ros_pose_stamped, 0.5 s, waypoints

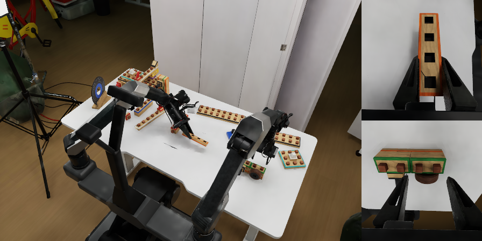R 350 -408 103, 1 -1 -100, 3 -100 1, 54. L 348 -72 64, -22 -81 -54, -86 -10 51, 31. Camera -457 -517 1042, 61 38 -69, 53 -85 0
right_pose: {position: {x: 0.3498, y: -0.4082, z: 0.1032}, orientation: {x: 1.000, y: 0.013, z: 0.005, w: 0.004}}
right_gripper: {position: 0.0539}
left_pose: {position: {x: 0.3479, y: -0.0716, z: 0.0635}, orientation: {x: 0.726, y: -0.492, z: 0.157, w: 0.455}}
left_gripper: {position: 0.0312}

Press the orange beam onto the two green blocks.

right_pose: {position: {x: 0.3637, y: -0.2909, z: 0.1112}, orientation: {x: 0.960, y: 0.206, z: 0.150, w: 0.115}}
right_gripper: {position: 0.0537}
left_pose: {position: {x: 0.3400, y: -0.0379, z: 0.1002}, orientation: {x: 0.834, y: -0.277, z: -0.001, w: 0.478}}
left_gripper: {position: 0.0000}
